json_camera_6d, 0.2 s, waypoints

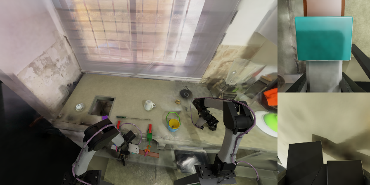R 539 234 896, 60 66 44, -25 -37 90, 67. L -80 444 935, 17 61 78, -16 80 -58, 30. Camera 875, 0 -64 -77
{"right": {"position": [0.539, 0.234, 0.896], "rotation": [-0.756, 0.652, 0.052, -0.254, -0.366, 0.895], "gripper": 0.067}, "left": {"position": [-0.080, 0.444, 0.935], "rotation": [0.972, 0.023, -0.235, -0.160, 0.795, -0.585], "gripper": 0.030}}

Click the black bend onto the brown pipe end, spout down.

{"right": {"position": [0.539, 0.241, 0.892], "rotation": [-0.763, 0.646, 0.020, -0.257, -0.332, 0.908], "gripper": 0.056}, "left": {"position": [-0.080, 0.444, 0.936], "rotation": [0.974, 0.028, -0.224, -0.157, 0.797, -0.584], "gripper": 0.019}}
